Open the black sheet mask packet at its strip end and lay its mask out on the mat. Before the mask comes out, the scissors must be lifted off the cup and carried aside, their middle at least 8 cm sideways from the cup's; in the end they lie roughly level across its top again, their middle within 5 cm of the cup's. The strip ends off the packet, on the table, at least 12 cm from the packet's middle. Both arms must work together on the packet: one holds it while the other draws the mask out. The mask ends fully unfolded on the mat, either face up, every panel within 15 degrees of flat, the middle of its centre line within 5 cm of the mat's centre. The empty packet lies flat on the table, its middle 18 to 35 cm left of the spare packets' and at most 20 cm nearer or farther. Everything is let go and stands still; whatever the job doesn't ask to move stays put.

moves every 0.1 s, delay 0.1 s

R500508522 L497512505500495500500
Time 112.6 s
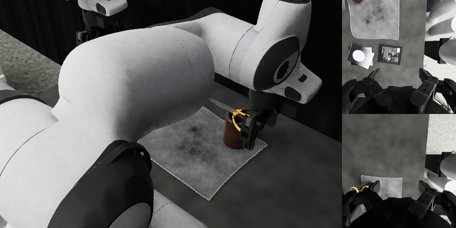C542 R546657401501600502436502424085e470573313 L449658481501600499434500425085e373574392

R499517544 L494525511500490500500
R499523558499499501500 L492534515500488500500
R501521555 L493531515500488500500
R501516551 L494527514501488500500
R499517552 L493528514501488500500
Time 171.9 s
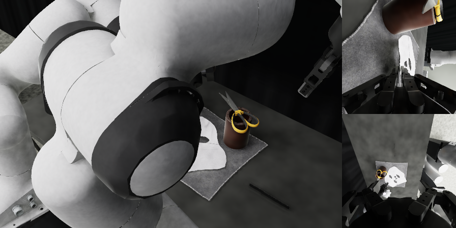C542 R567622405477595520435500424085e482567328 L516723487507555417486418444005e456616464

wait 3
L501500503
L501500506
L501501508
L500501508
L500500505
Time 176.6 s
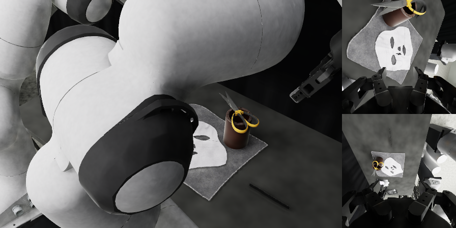C542 R562622401464589530435500424085e481568325 L504695496505580441489441420060e443587446

hold
hold
hold
hold
hold
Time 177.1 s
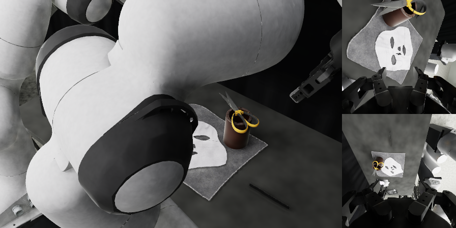C542 R562622401465589530435500424085e480568325 L504695496505580441489441420060e443587446

hold
hold
hold
hold
hold
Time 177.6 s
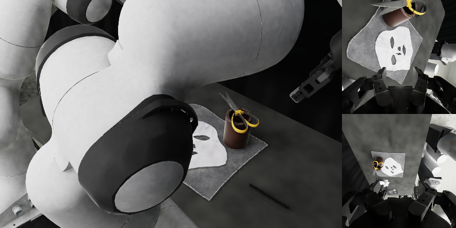C542 R562622401465589530435500424085e480568325 L504695496505580441489441420060e443587446

done
